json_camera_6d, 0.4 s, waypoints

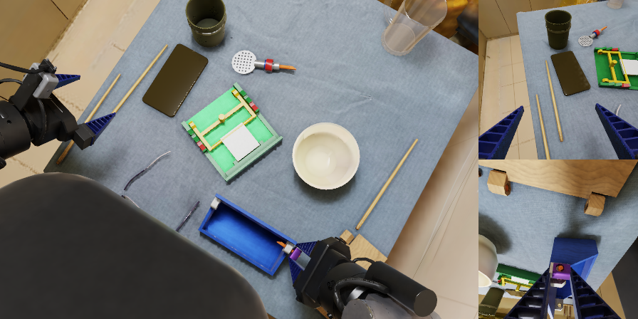R 109 179 803, -26 -11 96, -50 87 -3, 28. L -277 -120 805, 59 -44 67, 69 70 -15, 103. Camera 904, 0 -17 -99
{"right": {"position": [0.109, 0.179, 0.803], "rotation": [0.830, 0.484, 0.278, -0.496, 0.868, -0.029], "gripper": 0.028}, "left": {"position": [-0.277, -0.120, 0.805], "rotation": [0.406, -0.557, -0.724, 0.694, 0.704, -0.153], "gripper": 0.103}}

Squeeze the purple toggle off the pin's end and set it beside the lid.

{"right": {"position": [0.119, 0.185, 0.804], "rotation": [0.830, 0.483, 0.280, -0.495, 0.868, -0.030], "gripper": 0.000}, "left": {"position": [-0.277, -0.120, 0.805], "rotation": [0.406, -0.557, -0.724, 0.694, 0.704, -0.153], "gripper": 0.103}}
